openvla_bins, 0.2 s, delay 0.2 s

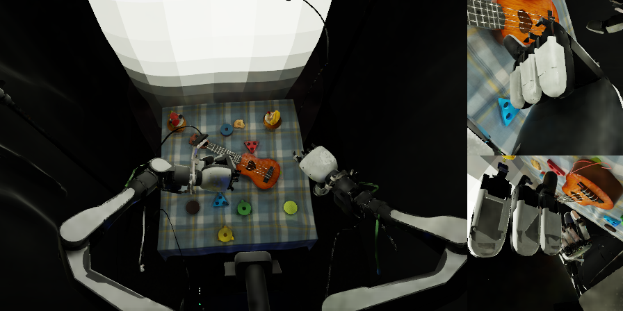R 238 55 1082, -41 34 84, 49 86 -11, 93, tips 37 135 71, 40 13 87, 26 79 3, 39 82 -12, 57 74 -22. L -38 23 1099, 15 -20 97, 95 28 -9, 54, tips 21 -112 83, 23 -37 89, 19 -76 14, 35 -76 4, 52 -75 -7. Camera 1095, -1 -37 -93

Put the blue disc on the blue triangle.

128 128 128 128 128 128 255 128 128 128 128 128 128 128 128 128 128 128 128 128 128 128 128 106 137 127 125 122 162 128 128 128 128 128 128 128 128 128 128 128 128 128 128 128
